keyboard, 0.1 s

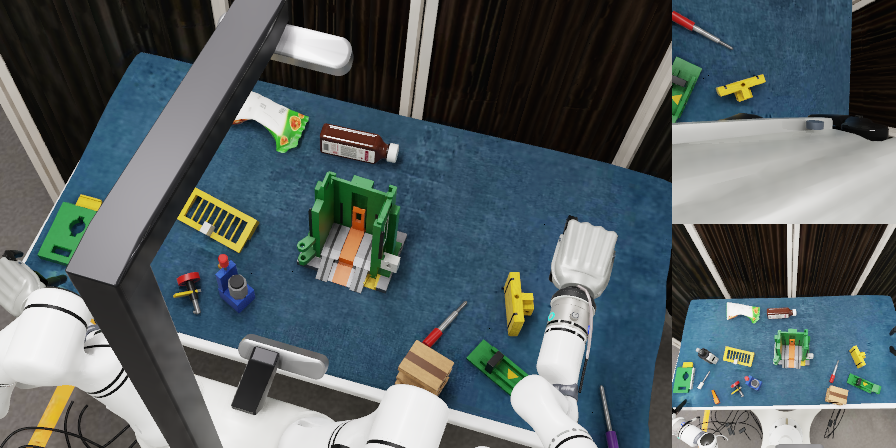R 358 1221 649, -15 86 50, 28 -44 85, 37, tips -14 74 140, -26 128 140, -27 81 80, -45 84 77, -63 89 72. L -547 1451 740, 21 66 72, -88 -19 43, 83, tips 12 55 144, 24 152 142, 30 85 81, 49 88 78, 67 93 74. Camera 1502, 0 87 50, 100 0 0

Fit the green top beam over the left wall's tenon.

R> d1 f1 s3 z8 L> d1 f2 w2 z6
